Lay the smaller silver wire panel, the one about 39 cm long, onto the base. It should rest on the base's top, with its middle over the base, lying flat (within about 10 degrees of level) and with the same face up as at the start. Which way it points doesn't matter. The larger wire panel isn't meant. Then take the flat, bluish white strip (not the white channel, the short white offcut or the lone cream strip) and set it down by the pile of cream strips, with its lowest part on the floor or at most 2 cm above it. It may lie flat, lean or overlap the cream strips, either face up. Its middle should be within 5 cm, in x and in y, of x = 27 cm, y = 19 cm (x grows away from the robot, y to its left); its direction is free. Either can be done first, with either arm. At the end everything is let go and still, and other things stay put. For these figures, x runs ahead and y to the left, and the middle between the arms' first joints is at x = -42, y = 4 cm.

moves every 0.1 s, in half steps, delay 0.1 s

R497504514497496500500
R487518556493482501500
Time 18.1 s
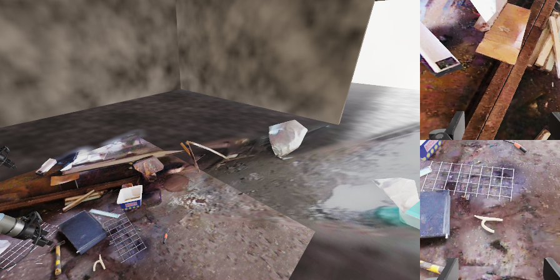C525 R276743458535586538573501432087 L081745643532588536573501431088

R468540618486460500500
R441566679479438498500
R401592722472420496500
R354620747469408496500
R390584664479436498500
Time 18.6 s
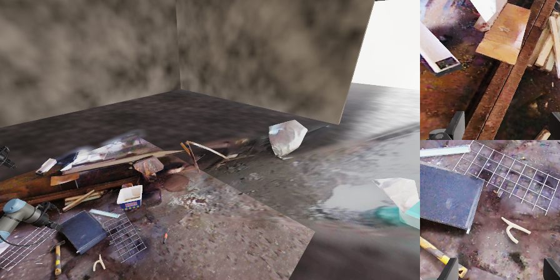C525 R263757491520591536594492467087 L081745643532588536573501431088

R358602661477430496500
R309628665475418494500
R323620647476426495500
R303630617479426495500
R268650597476418495500
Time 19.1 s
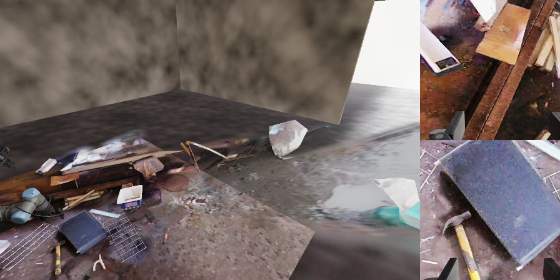C525 R228782527505597526596488526087 L081745643532588536573501431088

R288638584479426495500
R292636547480430494500
R283646523482428495500
R303634518483436494500
R333618495485444495500
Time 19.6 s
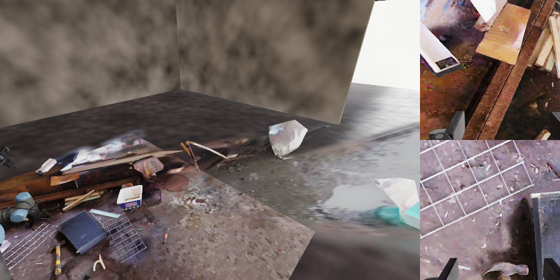C525 R177815541499600510564493577087 L081745643532588536573501431088

R349608480487448495500
R324630468485440495500
R393582474492464497500
R452536487496484498500
R487508498
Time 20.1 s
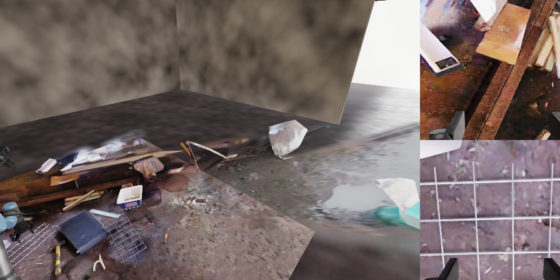C525 R147838536500600500533500594087 L081745643532588536573501431088

hold
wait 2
R496532501
R494590500
R496614496
R499578493
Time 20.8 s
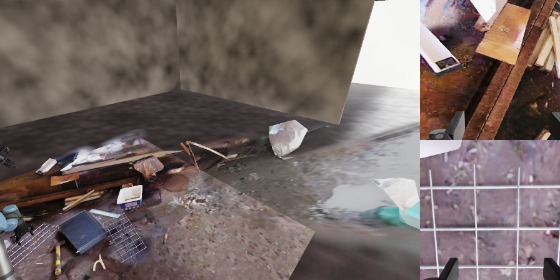C525 R146847536500600500532500595087 L081745643532588536573501431088

R502524496
hold
hold
hold
R501502499499500499460
R501500499500500500460
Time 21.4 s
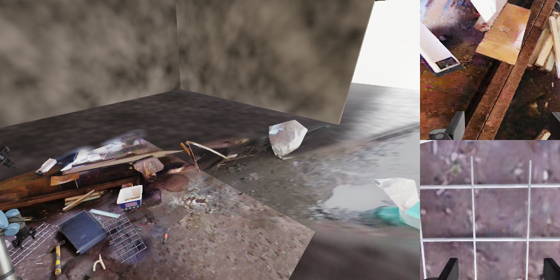C525 R146853536500600500532500595086 L081745643532588536573501431088

R500500500500500500460
R499500501500500500460
R499500499500500500460
R499500501500500500460
R499500501500500500460
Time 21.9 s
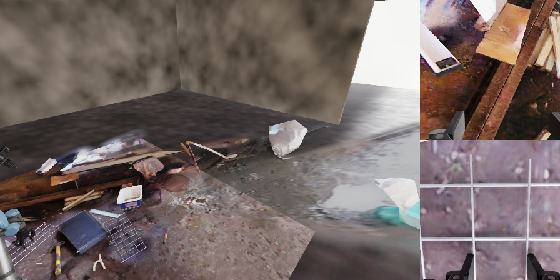C525 R146853536500600500532500595057 L081745643532588536573501431088

hold
hold
hold
hold
R500480500
R500460500
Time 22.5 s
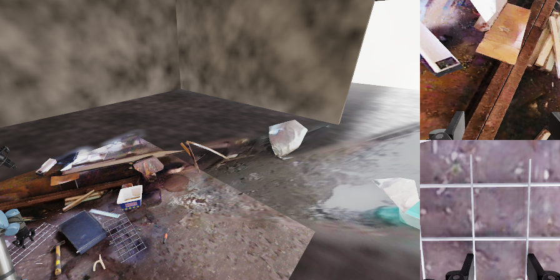C525 R146853536500600500532500595057 L081745643532588536573501431088

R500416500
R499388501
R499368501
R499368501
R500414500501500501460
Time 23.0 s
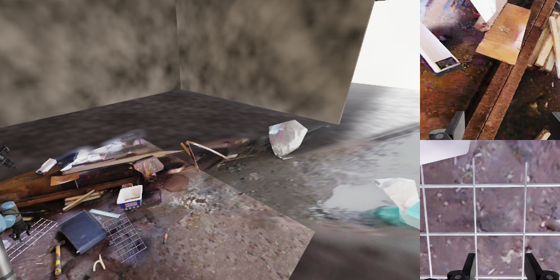C525 R146833536501600499532500595050 L081745643532588536573501431088

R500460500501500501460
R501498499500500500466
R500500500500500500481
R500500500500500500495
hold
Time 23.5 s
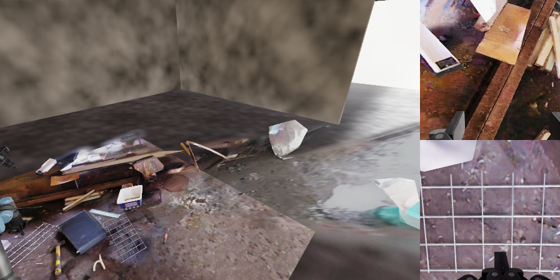C525 R146825536500600500532500595000 L081745643532588536573501431088

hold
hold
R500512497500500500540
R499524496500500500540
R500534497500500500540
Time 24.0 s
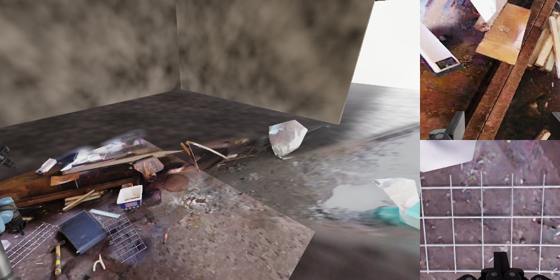C525 R146826536500600500532500595013 L081745643532588536573501431088

R499534499499502499540
R500534500499502499540
R500534500500500500540
R500536500500500500538
R500534500500500500526
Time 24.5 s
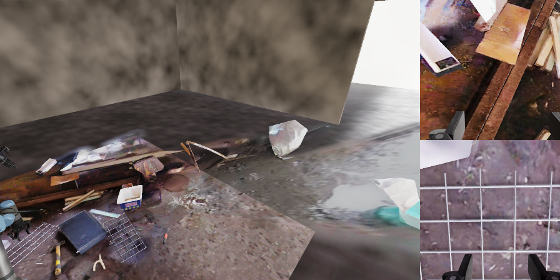C525 R146833535500600500532500595067 L081745643532588536573501431088

R500534500500500500514
R499534499
R499534499
R500534500
R500524500
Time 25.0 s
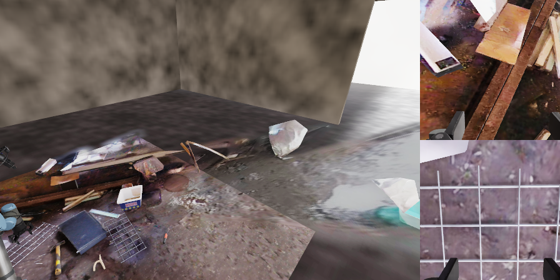C525 R146841535500600500532500595087 L081745643532588536573501431088

R500522500
R500520500
R500524500
R500522500
R500520500
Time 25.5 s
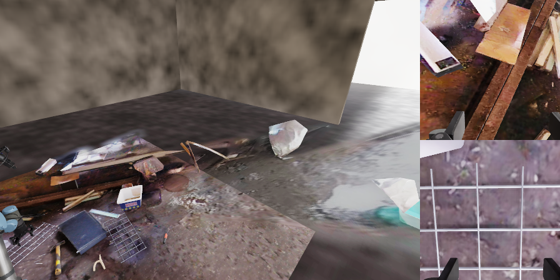C525 R145845536500600500532500595087 L081745643532588536573501431088

R500518500
R500516500
R501512499
R501512499
R500512500
